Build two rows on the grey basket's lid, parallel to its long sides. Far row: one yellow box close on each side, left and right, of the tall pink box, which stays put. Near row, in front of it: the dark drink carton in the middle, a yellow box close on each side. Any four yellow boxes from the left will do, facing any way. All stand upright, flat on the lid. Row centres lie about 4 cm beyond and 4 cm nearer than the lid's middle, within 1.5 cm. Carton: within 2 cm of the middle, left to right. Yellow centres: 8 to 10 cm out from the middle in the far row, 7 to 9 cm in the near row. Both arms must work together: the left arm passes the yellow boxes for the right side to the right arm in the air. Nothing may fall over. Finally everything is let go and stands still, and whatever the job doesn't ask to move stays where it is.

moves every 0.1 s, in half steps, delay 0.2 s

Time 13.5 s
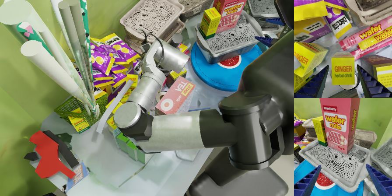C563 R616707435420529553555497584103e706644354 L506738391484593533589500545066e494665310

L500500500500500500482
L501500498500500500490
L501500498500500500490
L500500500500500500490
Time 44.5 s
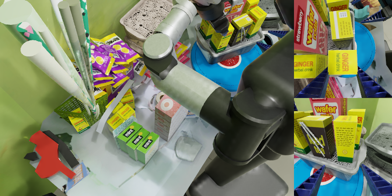C563 R621715430432526568571500571084e690657330 L575699423550584522540500408058e511645352

L467470487
L449456480500498500509
L445446477500500500508
L449452480500500500512
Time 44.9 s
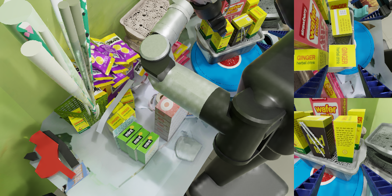C563 R621715430432526568571500571084e690657330 L569694420550584522540499408073e508643349

L461462485500500500509
L479480491500500500505
L494492498
hold
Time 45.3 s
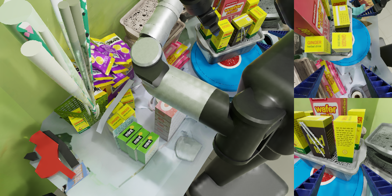C563 R621715430432526568571500571084e690657330 L561687417550584521540499408085e503640345

hold
hold
hold
hold
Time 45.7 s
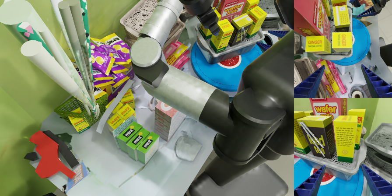C563 R621715430432526568571500571084e690657330 L561687417550584521540500408085e503640345

hold
hold
hold
hold
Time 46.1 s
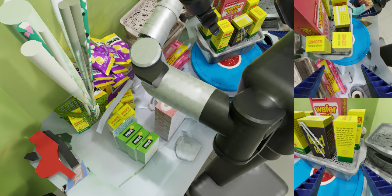C563 R621715430432526568571500571084e690657330 L561687417550584522540500408085e503640345

hold
hold
hold
hold
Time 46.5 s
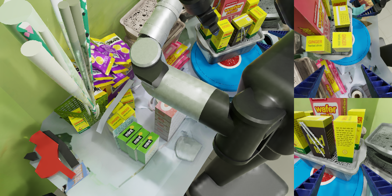C563 R621715430432526568571500571084e690657330 L561687417550584521540499408085e503640345

hold
hold
hold
hold
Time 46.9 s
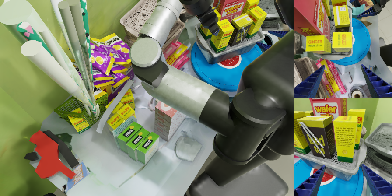C563 R621715430432526568571500571084e690657330 L561687417550584521540499408085e503640345

done
